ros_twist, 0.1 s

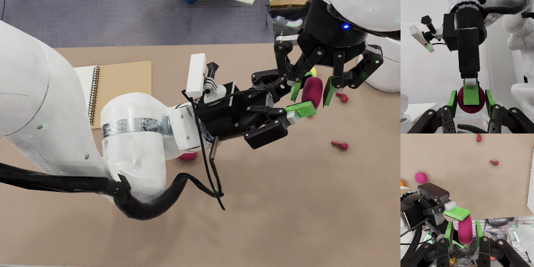R 401 -82 260, 1 12 -99, -11 -99 -12, 42. L 402 -80 258, -9 -87 48, -99 11 0, 49. Camera -12 18 694, 61 10 -78, 7 -99 -8

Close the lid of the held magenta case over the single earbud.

right_twist: {linear: {x: -0.003, y: -0.007, z: 0.025}, angular: {x: 0.00, y: 0.00, z: 0.00}}
right_gripper: {position: 0.042}
left_twist: {linear: {x: 0.000, y: 0.000, z: 0.000}, angular: {x: 0.00, y: 0.00, z: 0.00}}
left_gripper: {position: 0.009}
